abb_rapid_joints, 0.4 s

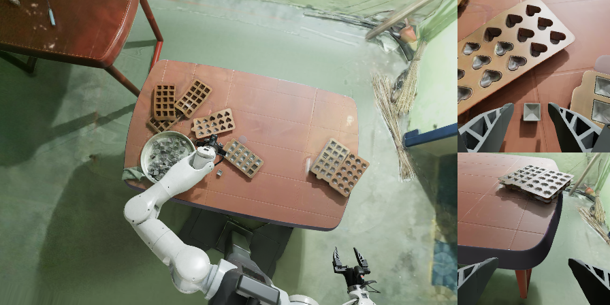R joints -129 -76 150 -122 6 29 72, 249 -409 103, 75 29 -59, 37 -93 1, 82. L joints 41 -21 -26 -98 -107 39 40, 490 342 44, 50 2 -86, 4 -100 0, 40. Camera 294 185 1318, 14 6 -99, 39 -92 0
T_ROB_R: MoveAbsJ [-129.1,-76.3,149.5,-121.9,6.0,28.6,71.5], vmax, fine, tool0;
T_ROB_R: g_MoveTo 82.4;
T_ROB_L: MoveAbsJ [41.1,-21.3,-25.8,-98.3,-107.1,39.2,40.0], vmax, fine, tool0;
T_ROB_L: g_MoveTo 40.2;

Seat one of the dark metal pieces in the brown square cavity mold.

T_ROB_L: MoveAbsJ [42.7,-22.7,-24.6,-96.5,-104.6,37.1,38.2], vmax, fine, tool0;
T_ROB_L: g_MoveTo 13.5;
